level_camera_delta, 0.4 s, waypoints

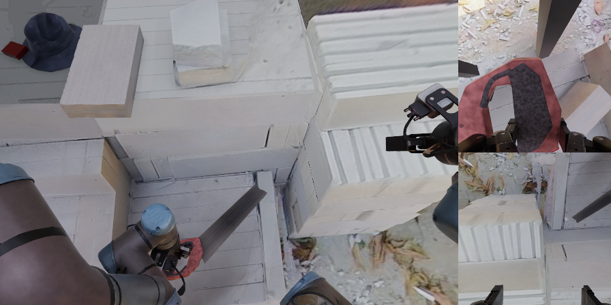R 375 555 322, 0 88 47, -100 1 -2, 88. L -166 1066 209, -2 100 -6, -97 0 25, 50. Camera 1480, 1 88 48, 100 -2 0

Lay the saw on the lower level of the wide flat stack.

L492489500500500500461
